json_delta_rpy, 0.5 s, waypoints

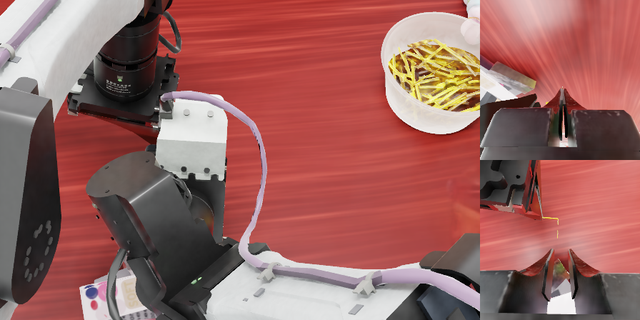R 359 3 60, 89 -7 -46, -7 -100 1, 21. L 421 40 68, 1 10 -99, 99 -17 -1, 0. Camera -1 2 690, 53 -7 -84, -3 -100 6

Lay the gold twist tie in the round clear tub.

{"right": {"position": {"x": 20.8, "y": 6.8, "z": 2.8}, "rotation": {"roll": 0.3, "pitch": 0.4, "yaw": 0.2}, "grip": 0.26}, "left": {"position": {"x": 0.7, "y": 0.2, "z": -2.5}, "rotation": {"roll": 0.2, "pitch": 0.4, "yaw": 0.1}}}
